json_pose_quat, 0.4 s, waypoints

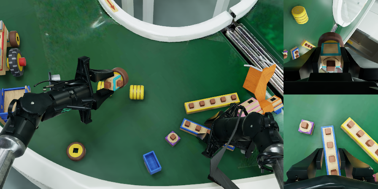R 402 -77 25, 21 45 -87, 93 -36 3, 33. L 418 182 192, 69 -55 -48, 62 9 78, 31. Camera 10 22 1019, 42 9 -90, 20 -98 0
{"right": {"position": [0.402, -0.077, 0.025], "rotation": [0.132, -0.795, -0.550, -0.221], "gripper": 0.033}, "left": {"position": [0.418, 0.182, 0.192], "rotation": [0.499, 0.665, 0.546, 0.105], "gripper": 0.031}}

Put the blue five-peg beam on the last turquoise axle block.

{"right": {"position": [0.401, -0.077, 0.024], "rotation": [0.130, -0.795, -0.550, -0.221], "gripper": 0.052}, "left": {"gripper": 0.000}}
